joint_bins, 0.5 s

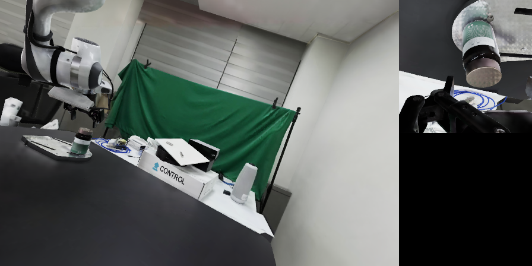R joints 6 30 12 -117 -30 176 24, 663 258 171, 45 19 -87, -36 93 2, 84. Camera 81 -367 349, 98 22 -4, 21 -90 37

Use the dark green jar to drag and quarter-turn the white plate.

128 128 128 128 127 128 128 255
